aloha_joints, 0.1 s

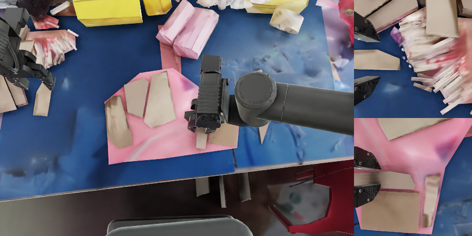R joints -82 -40 102 -109 -162 9 -73, 374 -83 28, 0 0 -100, -12 -99 0, 27. L joints -92 42 -104 -50 121 77 22, 497 383 36, 0 0 -100, -2 -100 0, 64. Camera 149 1 854, 29 -1 -96, 0 -100 1
[-1.606, 0.739, -1.813, -0.872, 2.114, 1.340, 0.391, 0.59, -1.433, -0.691, 1.774, -1.897, -2.819, 0.161, -1.281, 0.25]

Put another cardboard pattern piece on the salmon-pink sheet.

[-1.596, 0.724, -1.818, -0.862, 2.082, 1.328, 0.355, 0.50, -1.428, -0.690, 1.779, -1.892, -2.812, 0.163, -1.275, 0.15]
